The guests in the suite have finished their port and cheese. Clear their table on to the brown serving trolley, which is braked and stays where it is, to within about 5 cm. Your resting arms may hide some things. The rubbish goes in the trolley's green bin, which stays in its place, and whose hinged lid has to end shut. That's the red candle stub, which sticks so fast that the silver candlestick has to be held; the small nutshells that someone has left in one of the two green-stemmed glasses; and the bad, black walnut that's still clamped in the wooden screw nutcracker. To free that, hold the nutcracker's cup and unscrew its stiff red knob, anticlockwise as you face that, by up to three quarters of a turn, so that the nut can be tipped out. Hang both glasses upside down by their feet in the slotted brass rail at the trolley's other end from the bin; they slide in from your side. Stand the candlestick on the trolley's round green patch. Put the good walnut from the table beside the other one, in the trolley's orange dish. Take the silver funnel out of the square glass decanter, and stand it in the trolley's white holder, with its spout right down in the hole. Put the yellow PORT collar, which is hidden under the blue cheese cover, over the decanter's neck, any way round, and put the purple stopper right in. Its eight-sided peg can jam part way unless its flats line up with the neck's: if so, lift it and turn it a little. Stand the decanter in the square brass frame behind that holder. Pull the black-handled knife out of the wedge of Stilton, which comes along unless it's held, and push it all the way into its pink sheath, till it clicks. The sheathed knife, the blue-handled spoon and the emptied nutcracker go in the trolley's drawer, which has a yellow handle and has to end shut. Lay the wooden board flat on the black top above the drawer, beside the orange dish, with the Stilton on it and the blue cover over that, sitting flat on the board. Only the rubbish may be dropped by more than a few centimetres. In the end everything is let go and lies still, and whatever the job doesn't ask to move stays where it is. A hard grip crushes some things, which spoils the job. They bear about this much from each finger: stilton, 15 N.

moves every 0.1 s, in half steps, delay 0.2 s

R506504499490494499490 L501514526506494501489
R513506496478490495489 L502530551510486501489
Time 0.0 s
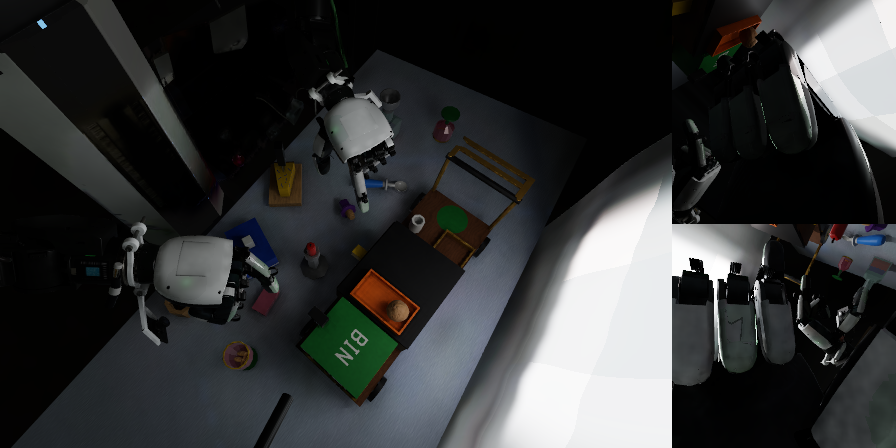C565 R462636284524590536403524505095 L506640333463576447559476423095

R515508496474488495493 L502534563512482502492
R516512500476488497488 L502532565514482502488
R516514502474486497490 L503532567514482502489
R516512502476488495492 L502532563514482500492
R516514502476488495486 L502530565514482500486
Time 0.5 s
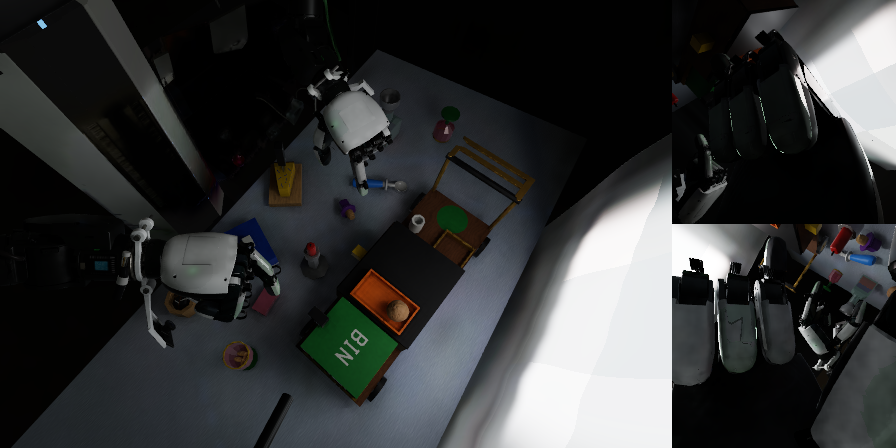C565 R465636282525595520404527492080 L506647346468581451568484429079

R516516500476486495488 L497530566512482502488
R514516500478486495492 L499530566512482502491
R514518500476488497488 L499530568514482500500
R514516498474488497490 L497530568514482500500
R516516502476488495492 L496528564514482500500
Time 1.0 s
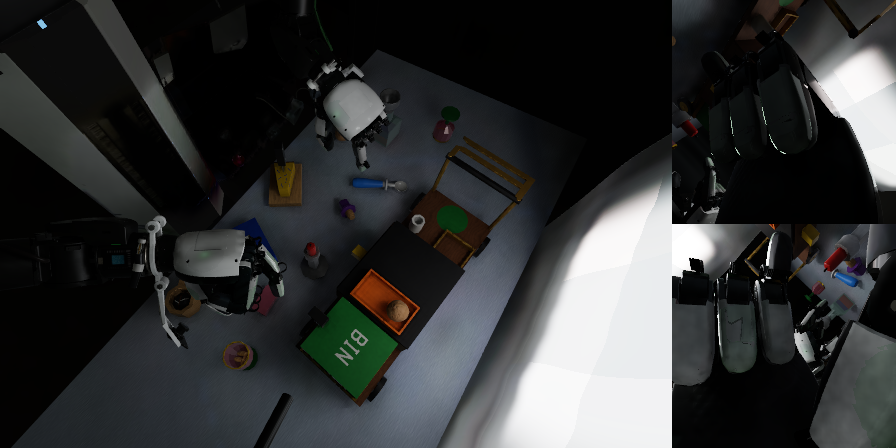C565 R469638281529596502407529476064 L507654361475587456578491438067

R514516502476488495488 L494528566514482502500
R514518502476486495490 L491528569514482502500
R514518502478488495493 L491528567514482500500
R514520500476488495493 L492530565512482500500
R514520502475488493494 L489534567512480502500
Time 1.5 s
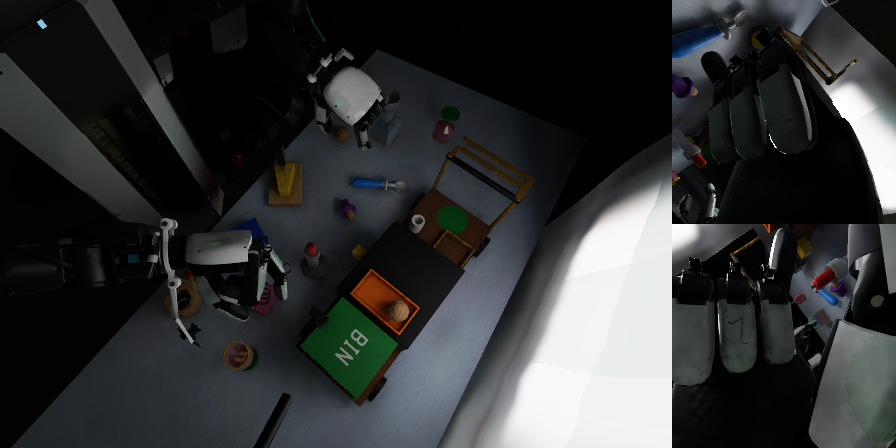C565 R472641280535593486412527461049 L507660378482591464586497449067

R512520502477488493500 L490536565512480502500
R514524502475486493500 L493524537506488501500
R516528500469484492500 L494512513
R516532500465482489500 L498504502
R516534502465482489500
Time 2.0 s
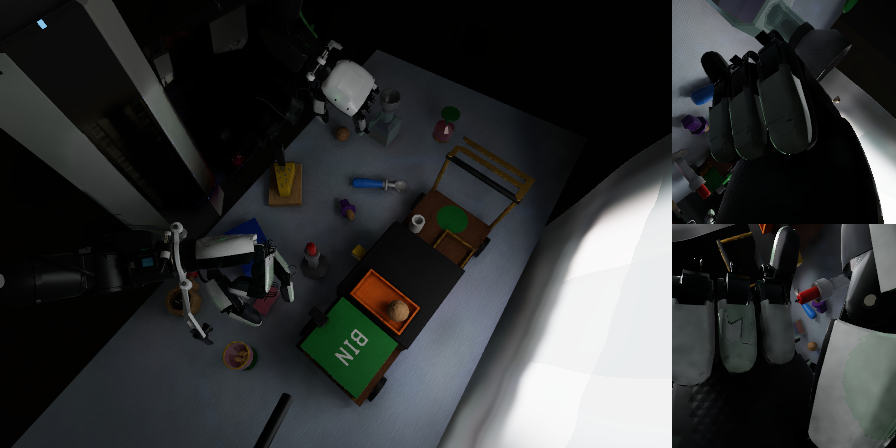C565 R476643279544584469419522446044 L505665388486594468591500459067

R514536502465484489500
R514536502467484490500
R512536502467484490500
R510534499469486490500
R508526501479490493500
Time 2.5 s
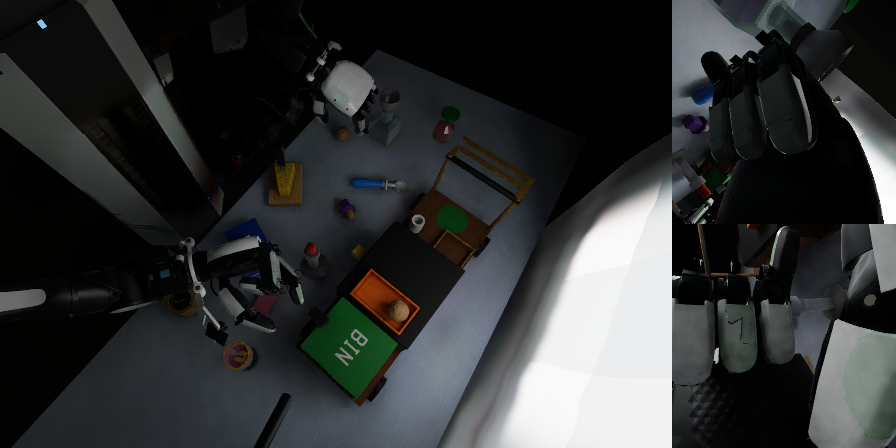C565 R480649279558566452430511430043 L505665388486594468591500459067

R506520499484492496500
R509514495487494494500
R509514491485494494500
R507514491485494494500
R507514493485496494500
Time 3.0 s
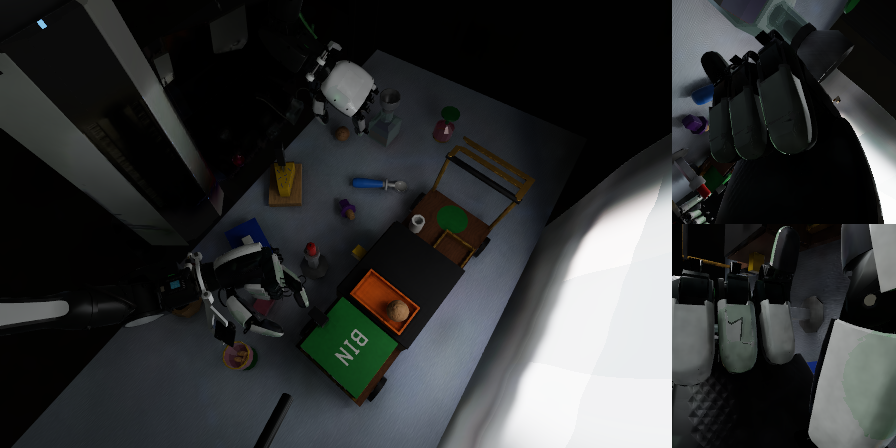C565 R482652277565555447435504424043 L505665388486594468591500459067

R505510495490498497500
R502506500
R499502504
hold
hold
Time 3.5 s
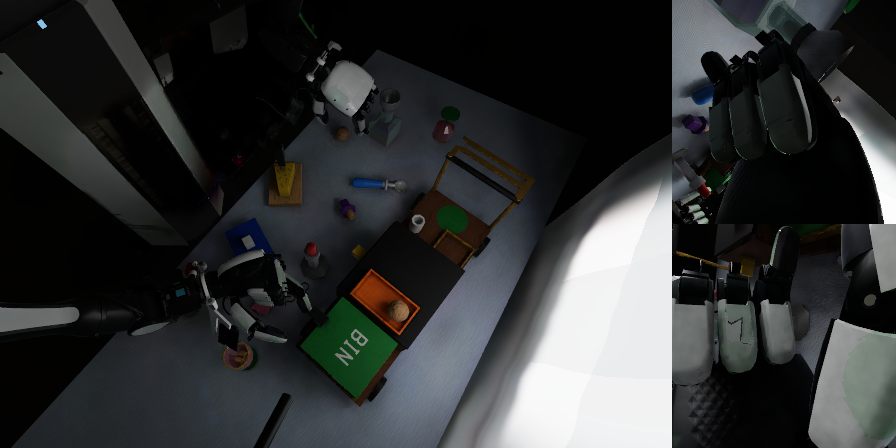C565 R483654276567550445436500423043 L505665388486594468591500459067

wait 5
R513502492
R529502482502498498500
R529484478
R527464477
R520436484
R514418486
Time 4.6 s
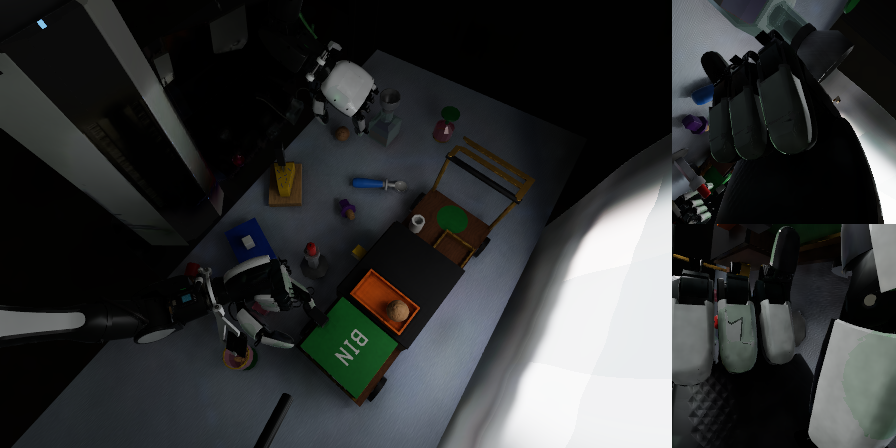C565 R486654274567551446437500422043 L505665388486594468591500459066

R515406480
R522400473497502496500
R529402463497502496500
R534404458497502494500
R540410453497504494500
